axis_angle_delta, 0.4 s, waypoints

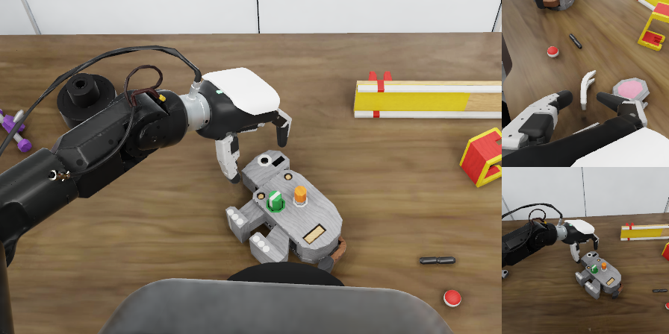R 302 -348 42, 43 67 -60, 85 -53 0, 31, tips -5 115 184, -5 165 178, -14 122 115, -33 124 111, -52 127 109. L 510 32 56, -22 -19 -96, 65 -76 0, 76, tips 9 92 185, 8 186 179, 17 123 114, 36 124 110, 55 127 108. Camera -5 -6 864, 52 5 -85, 0 -100 -6

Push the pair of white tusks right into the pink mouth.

right position: 0.5 0.8 -0.8; rotation: -0.85 -0.41 -0.32 0.1; gripper: 3.1
left position: 0.0 0.0 0.1; rotation: 0.61 0.78 -0.13 0.6; gripper: 8.4; thumb: 0.0 0.1 0.0; index: 0.0 -0.1 0.0; middle: 0.0 0.0 0.0; ring: 0.0 0.0 0.0
